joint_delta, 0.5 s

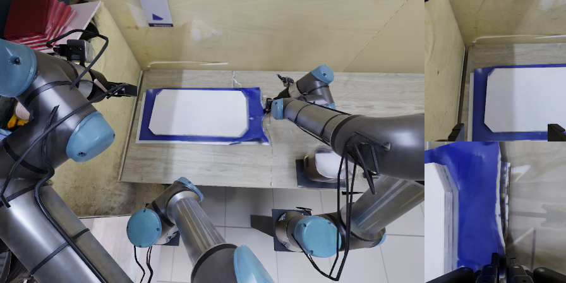R joints -80 -114 -115 -37 118 -172, 541 -189 31, -2 47 -88, 5 -88 -47, 9. L joints -45 -54 -111 -84 71 -138, 376 339 415, 47 0 -88, -1 -100 -1, 87. Camera 61 39 892, 34 4 -94, 4 -100 -3

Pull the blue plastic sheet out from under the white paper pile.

R499499498501500499491
